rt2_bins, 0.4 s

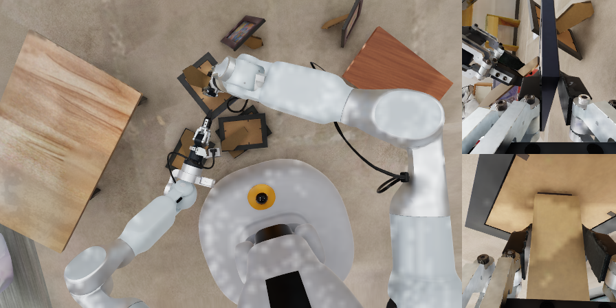R 531 61 205, 12 39 -91, -78 61 16, 44. L 431 78 207, 78 -58 -24, -30 -1 -95, 14. Camera 467 -19 1162, -20 8 -98, -31 -95 -1

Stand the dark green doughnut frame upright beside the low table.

0 127 126 131 128 128 128 255 128 129 128 128 127 128 255
